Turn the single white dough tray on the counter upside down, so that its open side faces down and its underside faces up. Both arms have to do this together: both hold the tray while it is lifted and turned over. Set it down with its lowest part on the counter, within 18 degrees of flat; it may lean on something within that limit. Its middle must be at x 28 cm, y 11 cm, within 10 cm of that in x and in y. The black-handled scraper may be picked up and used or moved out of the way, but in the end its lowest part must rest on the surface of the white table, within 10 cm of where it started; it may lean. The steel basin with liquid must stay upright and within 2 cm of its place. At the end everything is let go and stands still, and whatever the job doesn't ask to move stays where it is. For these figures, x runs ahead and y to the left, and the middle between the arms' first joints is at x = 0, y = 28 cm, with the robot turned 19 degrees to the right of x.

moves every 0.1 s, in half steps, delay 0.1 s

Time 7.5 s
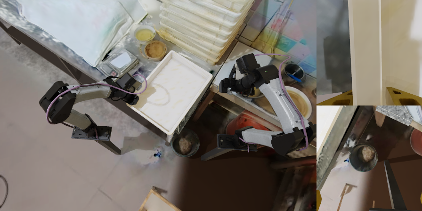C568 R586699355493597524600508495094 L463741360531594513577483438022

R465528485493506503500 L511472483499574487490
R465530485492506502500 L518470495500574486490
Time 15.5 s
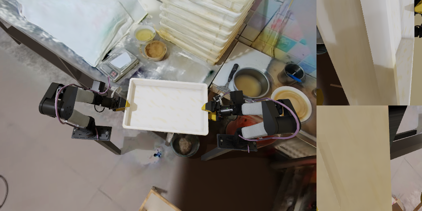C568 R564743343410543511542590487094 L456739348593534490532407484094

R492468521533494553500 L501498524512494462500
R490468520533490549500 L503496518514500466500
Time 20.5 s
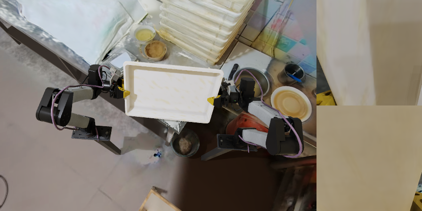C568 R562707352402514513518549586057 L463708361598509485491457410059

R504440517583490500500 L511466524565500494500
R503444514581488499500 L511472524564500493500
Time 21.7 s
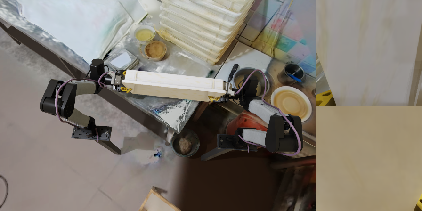C568 R564708358404514522516464592057 L466709370599510490487539409059

R499498494579482498500 L506518513566498492500
R498504492579482498500 L504522512568498493500
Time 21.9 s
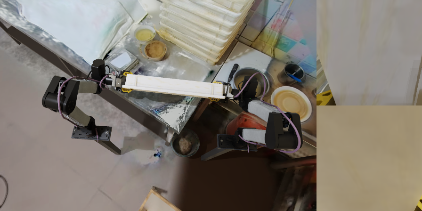C568 R565711359404513524514451586057 L467711371599509490487551415059

R499510490578482499500 L504522512568496493500
R497516489578482499500 L504524512570496494500
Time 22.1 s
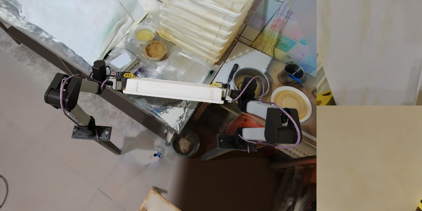C568 R565714360404512525513439579057 L467714372599509490486563423059

R497518489579482498500 L504524512570496494500
R496520488579484498500 L505522515573496493500
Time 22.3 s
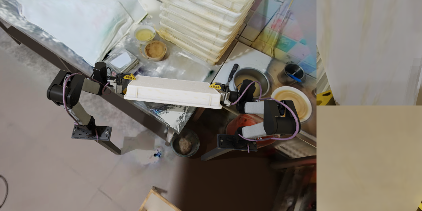C568 R565718361404510526511428569057 L467717372599509490487573433059

R496526483578484497500 L505526515570494494500
R496534481575482493500 L505530515570494494500
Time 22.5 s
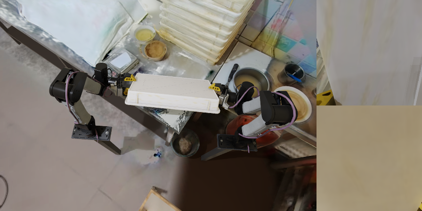C568 R565722361404507526509418556057 L467720372599509490487582445059

R495538478572482491500 L504530517570492494500
R493546477570480487500 L504532519571492495500
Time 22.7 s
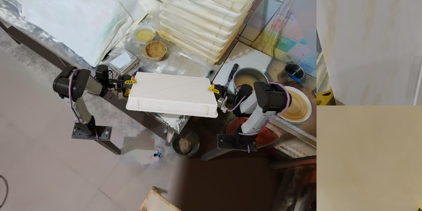C568 R565726361404506526506411544057 L468725372599508490488589456059

R493550477568480486500 L504530519571492495500
R495536478554480489500 L503514521557490496500
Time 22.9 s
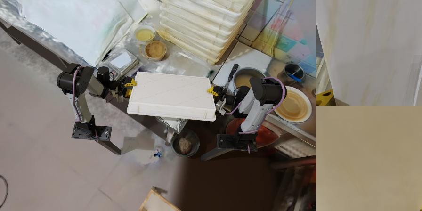C568 R565731361403507525502405532057 L468729372599508490489594468059

R495534478545480493500 L503510521550490496500
R495534478538482496500 L502506520543490496500
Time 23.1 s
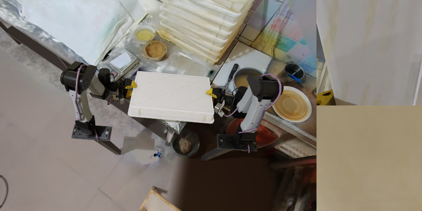C568 R565733361403507523498402522058 L468731372599508490490597479059

R496542476531482496500 L502508520537490497500
R496538476528486496500 L503502518533490497500
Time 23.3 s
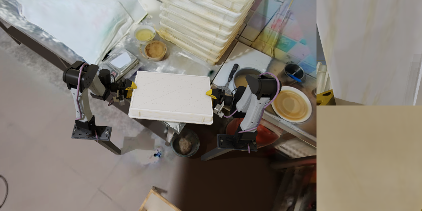C568 R565736361402507520497401516058 L468734372599508491490598485059

R497528479524490496500 L503492521527490498500
R497524482521492497500 L502488523523490498500
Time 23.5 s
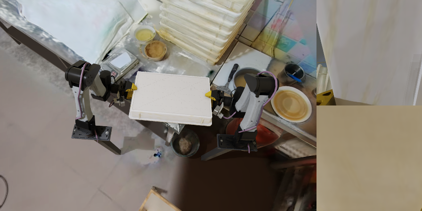C568 R565738361402506519496401511058 L468736372599508491491599490059

R496524483515492498504 L501488522518490497500
R496528483513492499500 L502490523514488500500
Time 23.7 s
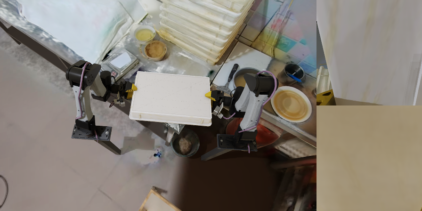C568 R565738361402506518495400507058 L468736371599508491491599493059

R496532481508492498500 L502494523512488500500
R496532481506494499500 L501496524509486501500
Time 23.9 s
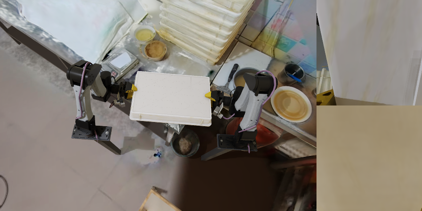C568 R565740361401506516495400505059 L468736371599507490492600496059

R496528481 L500496526506486501500
R496524481 L502496527505486503500
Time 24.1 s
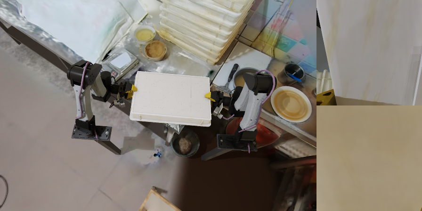C568 R565741361401505515495400502059 L468736371599507489493600498058

R496520483 L501494529502484504500
R496520483 L501494529501484503500
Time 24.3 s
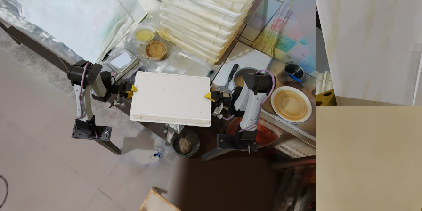C568 R565741361401505515495400501059 L468736371599507489493600499058

R496520483 L501494529501484503500
R496518483 L501494529501484503500
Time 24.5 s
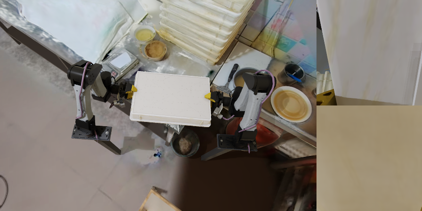C568 R565741361401505515495400501059 L468736371599507489493600499058

R495518485 L501494529500484504500
R495518485 L503494530500482504500
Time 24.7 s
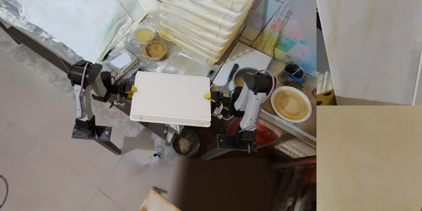C568 R565741361401505515495400501059 L468736371599507489493600500058

R495518485 L500490531500482504514
R495518485 L497484531499480506511
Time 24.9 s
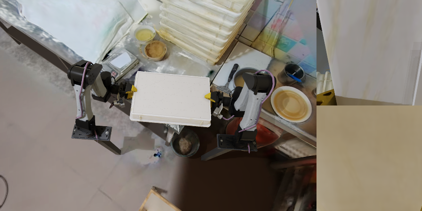C568 R565741361401505515495400501059 L468736370599506488494600500061

R495518485 L480486535497472508507
R495518485 L463496540495462511500
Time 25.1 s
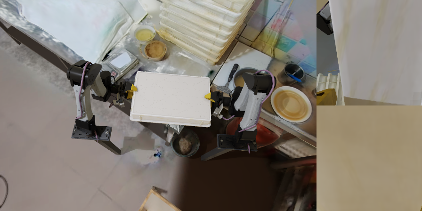C568 R565741361401505515495400500059 L468735370599506487494600500070

R497518486 L443494549495454511500
R499518487 L428492559496448510500
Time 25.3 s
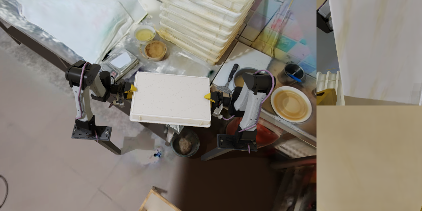C568 R565741360401505514495400501059 L465735371599507493493600499069

R499516490 L431492558498448511500
R501516491494504499500 L436490554499452509500
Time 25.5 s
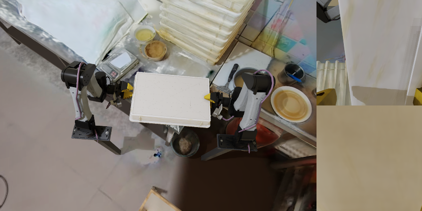C568 R565742360401505513495400500057 L459734374600508502492600498069

R501512494494504499500 L455488542498462511500
R500512496 L469494528492470509500
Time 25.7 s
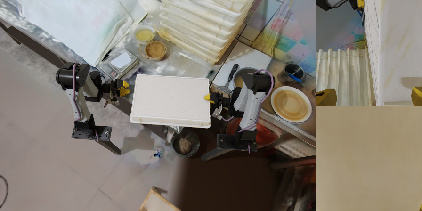C568 R565742360401505513495400500057 L455732377599507510492600501069

R500514496496504500521 L479492522489474510500
R500514496496504500521 L481492519486474508500
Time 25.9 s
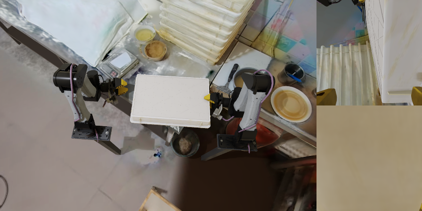C568 R565742359401505513495400500065 L453730378599507512492600503069

R508512495491508499529 L485492517484476507500
R518512495487512499517 L488492516483478508500
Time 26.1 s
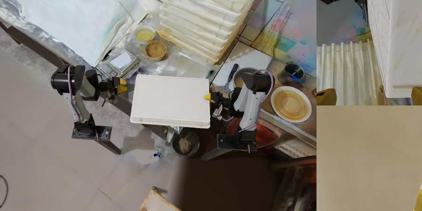C568 R565742359401505513495400500085 L453728378599507513492600504069

R536510495481522500509 L490490515481478507508
R555510499481532500500 L490486515481478507508
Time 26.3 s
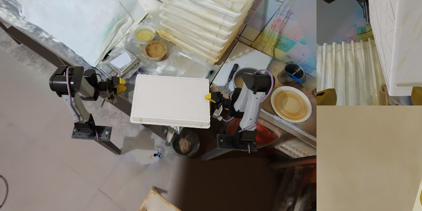C568 R566743358401506516495400503094 L452726378599507514492600504072

R564508500480536502500 L489488517481478507509
R566504501483538501500 L489488517481478507505
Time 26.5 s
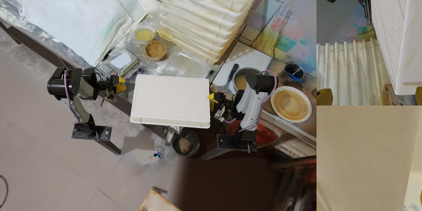C568 R572743358403506525496400509094 L452724378599507514492600504078

R548492502488530500500 L489486517481478507508
R535478501493522500500 L491484518481478507505
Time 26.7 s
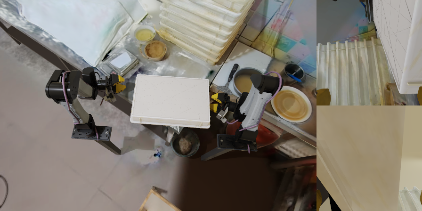C568 R576743358406507534498401513094 L452721378599507514492600504083

R522454507497514498500 L490482520481478507507
R515444507496510500500 L491482522481478507505
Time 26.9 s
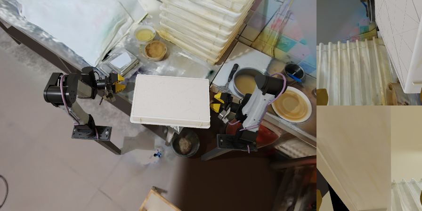C568 R578739358407506537497401510094 L452719377599507515492600504087

R511458505490508501500 L492492524481480507500
R506474499481506504500 L492498524481480507505
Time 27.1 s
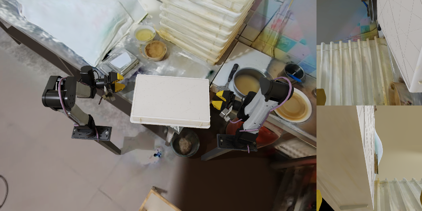C568 R579732359408506538496400504094 L452716378599507515492600504090

R505484496475506506500 L492502524481480507505
R506480499481506504500 L493500522484480507500
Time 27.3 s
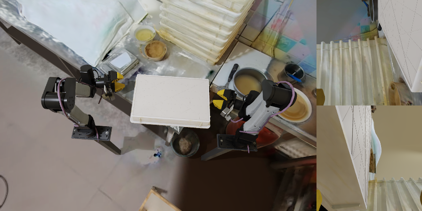C568 R579730359408506538497400507094 L452716378599508515492600501094

R504482500482506503500 L492498524489480507500
R504490500481506504500 L492500524489480507500
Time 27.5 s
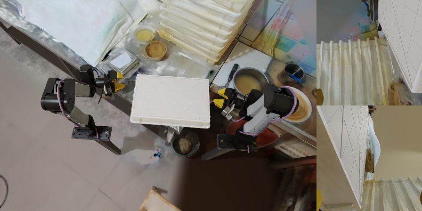C568 R579727359408506538497400507094 L452715377599508515492600501094

R505494503483504504500 L492500524489480507500
R506494506485504502500 L492500524489480507500
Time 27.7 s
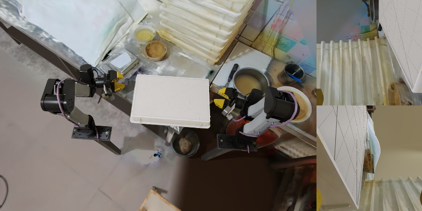C568 R579726358408506538497401510094 L452715377599508515492600501094

R505492508487504501500 L492500524489480507500
R506488506490504501500 L492502524489480507500
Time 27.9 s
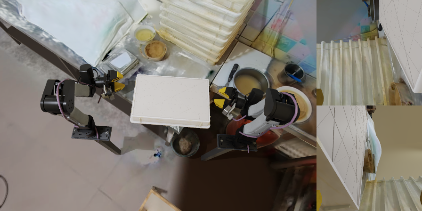C568 R579724359408506538498401511094 L452714377599508515492600500094

R504492505490504501500 L493502526489480507500
R504498505492504502500 L493504526489480507500
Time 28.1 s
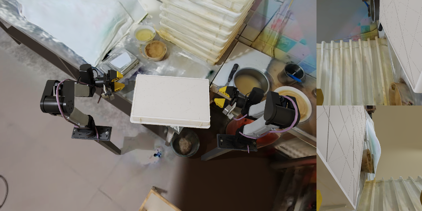C568 R579723359408507538498401512094 L452714377599508515492600500094

R506500506493504500500 L493504526490480508500
R506504506493506500500 L492506524490480508500
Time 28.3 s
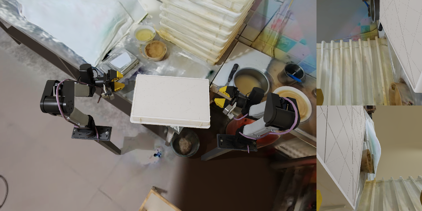C568 R579723359408507538498401513094 L452714378599508515492600500094

R506504506496504500500 L492506524491480506500
R505502508 L492506524491480506500
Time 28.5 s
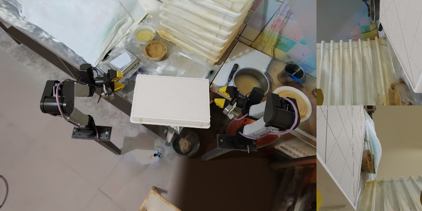C568 R579723359408507538498401513094 L452714377599508515492600500094

R506502506 L492506524491480506500
R506502506 L492508524490480508500
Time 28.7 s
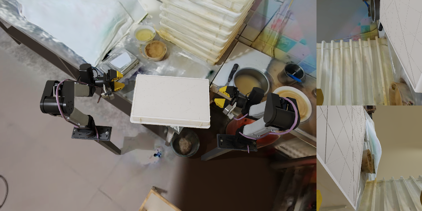C568 R579723359408507538498401513094 L452713378599508515492600500094

R506502506496504500500 L492508524490480508500
R506502506496504500500 L492508524490480508500
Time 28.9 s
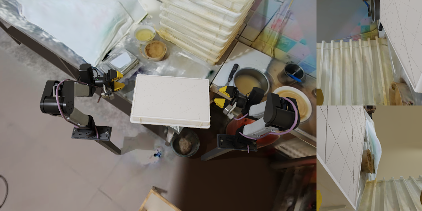C568 R579723359408507538498401514094 L452714377599508515492600500094

R505502508 L492506524491480506500
R506500509 L494506525491480506500
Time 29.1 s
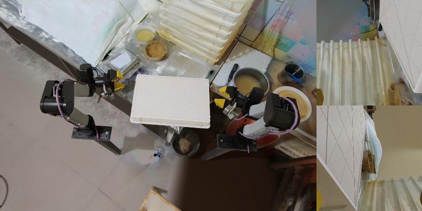C568 R579723358408507538499401514094 L451714378598509515491600499094

R506500509 L493506522491482506500
R506500509 L494506520494482506500
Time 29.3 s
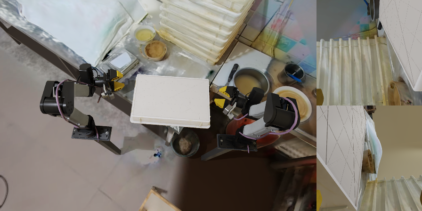C568 R579723358408507538499401515094 L451714378598509516491600498094

R505500508 L494506520494484506500
R505500508 L494508520494484506500
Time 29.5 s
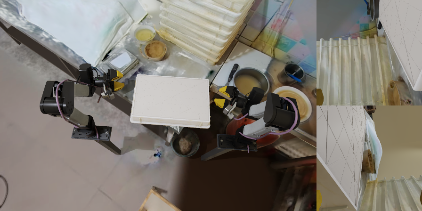C568 R579723358408507538499401515094 L451714378598509516491600499094

R505500508 L494508517494484506500
R506500509 L494508517494484506500
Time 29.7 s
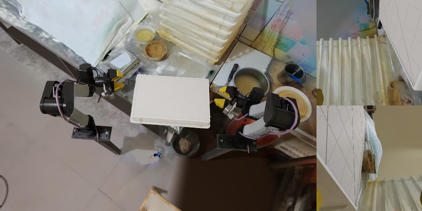C568 R579723358408507538499401515094 L451714378598509517491600499094

R506500509 L496508518494484506500
R506500509 L494508517494484506500
R505500508 L494508517494484506500
R505500508 L494508517494484506500
R505500508 L494508517494484506500
R506500509 L494508517494484506500
R506500509 L495508516492486505500
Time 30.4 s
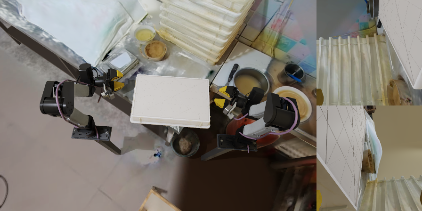C568 R579723359408507538499401514094 L451713379598510519490600498094

R506500509 L495508511493490503500
R505502508 L499508506496494502500
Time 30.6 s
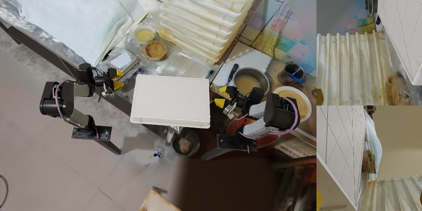C568 R579723358408507538499401514094 L451714380597511521490599497094

R505500508 L498506503
R505500508 L499506502
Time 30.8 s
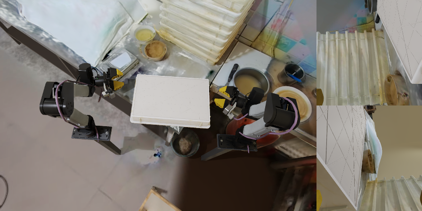C568 R579723359408507538499401514094 L451714380597511522489599496094

R506502509 L499506502
R507502507 L499506502
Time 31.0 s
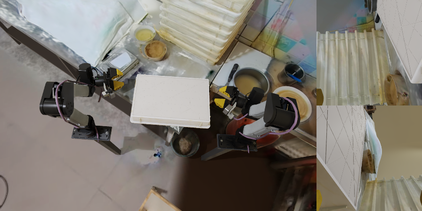C568 R579723359408507538499401514094 L451714380597511522489599496094

R505502508 L499506502
R505502508 L499506502
R505500508 L499506502
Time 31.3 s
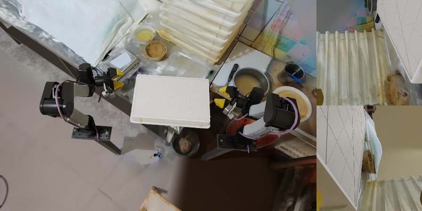C568 R579723359408507538498401514094 L451714380597511522489599496094

R506502509 L500506500
R507502507497506498500 L500504500
